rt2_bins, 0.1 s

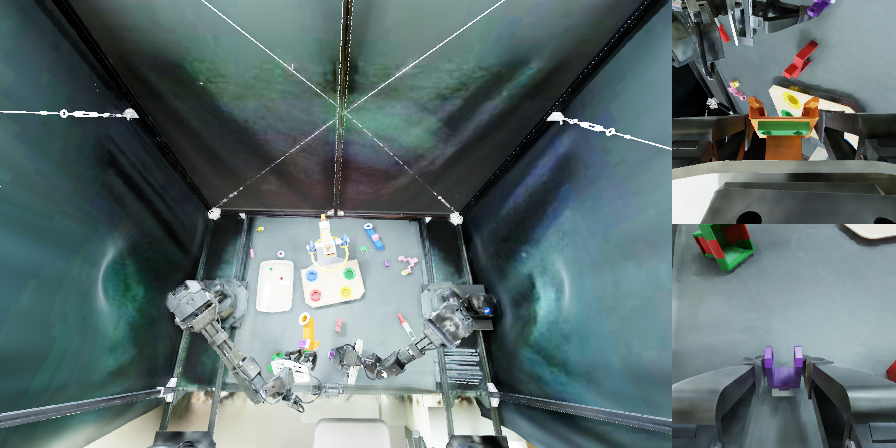R -191 4 35, 21 84 -50, 97 -26 -2, 23. L -181 78 207, 50 -55 -67, 8 80 -59, 47. Camera -218 19 1240, 44 -2 -90, 1 -100 2

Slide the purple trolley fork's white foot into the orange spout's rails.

0 128 129 133 128 128 128 255 128 128 128 128 128 128 243
